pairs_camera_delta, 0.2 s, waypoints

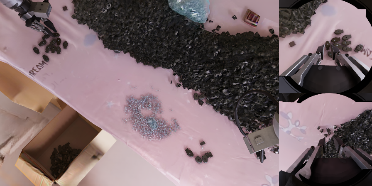R 370 136 899, 17 24 96, -34 -90 29, 29. L -318 -223 1138, 46 43 78, -14 90 -41, 23. Camera 953, 0 -42 -91

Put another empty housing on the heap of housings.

R: position x=-24 y=+7 z=+0 rotation rx=-1.3 ry=-1.0 rz=+2.0 grip=+1 | L: position x=+0 y=-7 z=-15 rotation rx=-0.1 ry=+0.0 rz=+0.1 grip=+1
